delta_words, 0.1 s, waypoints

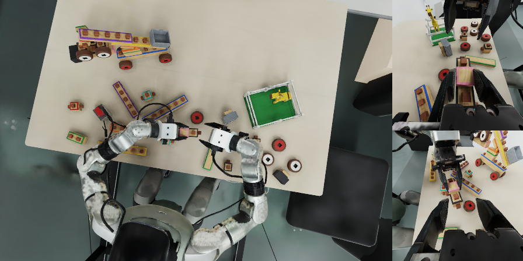R 31 779 47, -80 51 31, 32 -7 94, 51. L -33 814 51, 88 48 -1, -5 6 -100, 31. Camera 935, 0 100 7, 100 0 0

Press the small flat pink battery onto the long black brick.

R left 4 down 11 away 7 tipaway 1 ccw 3 tipright 2 close 1 L left 4 up 7 away 11 tipaway 1 cw 2 tipright 1 close 31
